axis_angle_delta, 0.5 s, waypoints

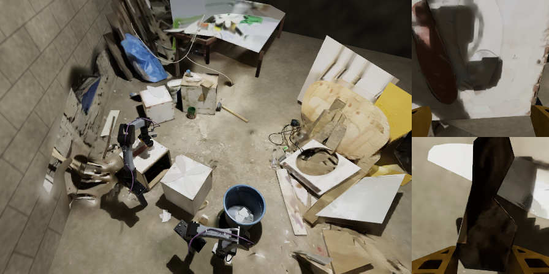R 93 -453 64, -4 4 -100, 11 -99 -4, 37. L 293 465 430, -13 0 -99, -5 -100 1, 78. Camera -231 -598 1770, 51 41 -76, 63 -77 0

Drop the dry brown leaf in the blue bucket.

right position: 1.4 -2.4 0.6; rotation: -0.85 -0.53 0.00 4.6; gripper: 3.2
left position: 0.0 -0.1 0.0; rotation: -0.09 -0.04 1.00 0.3; gripper: 7.9
